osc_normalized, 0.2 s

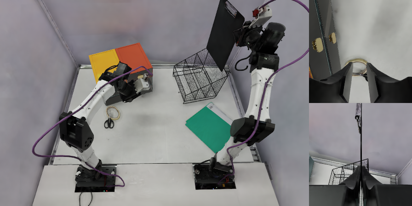R 507 -371 486, 98 21 -5, 21 -98 1, 2. L 356 128 192, 27 -38 -89, -94 -30 -15, 23. Camera -162 9 970, 53 -1 -85, -2 -100 0

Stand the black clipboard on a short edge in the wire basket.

[0.018, -0.001, -0.036, 0.012, -0.016, -0.001, 1.00, 0.000, 0.000, 0.000, 0.000, 0.000, 0.000, 0.47]
